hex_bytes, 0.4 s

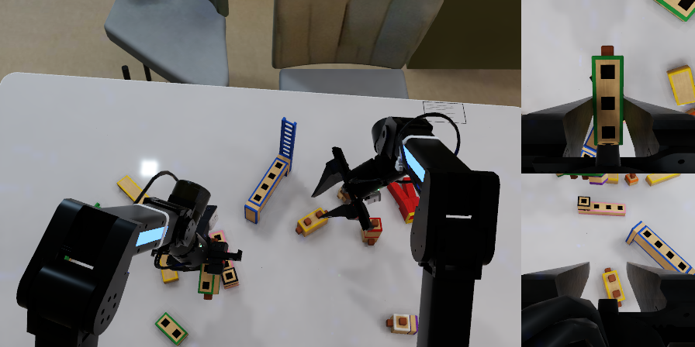R 125 870 437, -68 72 -12, -28 -11 95, 45. L -91 919 326, 26 97 3, -95 25 17, 31. Camera 1023, 1 86 50, 100 -1 0

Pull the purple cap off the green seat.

76E8657888008008007268C99649865A9A46629FFF
